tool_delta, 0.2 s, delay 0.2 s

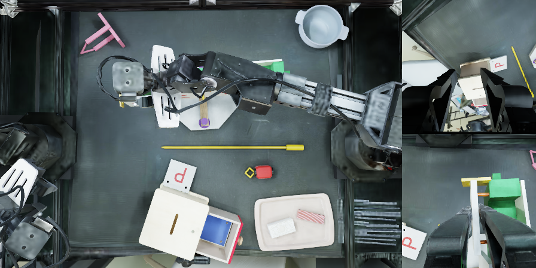R -140 599 100, -71 70 -7, -8 3 100, 7. L -315 571 -103, 20 97 -14, 54 1 84, 32. Camera 862, -1 100 4, 100 1 0

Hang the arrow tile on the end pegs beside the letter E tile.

R499508499499500500493 L500500500500500500499
